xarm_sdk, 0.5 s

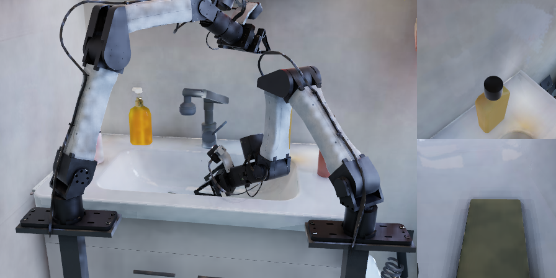R 331 46 79, 20 91 -38, 98 -21 1, 89. L 420 -82 459, 65 -58 -49, -67 -74 0, 92. Camera -853 -76 659, 93 9 -35, 9 -100 0
right.set_servo_cartesian([330.7, 46.4, 79.5, 178.7, -67.9, 79.2])
right.set_gripper_position(768)
left.set_servo_cartesian([420.2, -81.8, 458.8, -179.8, -60.9, -42.2])
left.set_gripper_position(795)

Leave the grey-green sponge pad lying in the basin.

right.set_servo_cartesian([332.3, 46.8, 145.9, 179.6, -67.9, 78.4])
right.set_gripper_position(778)
left.set_servo_cartesian([421.4, -83.6, 452.4, -180.2, -60.2, -42.2])
left.set_gripper_position(798)
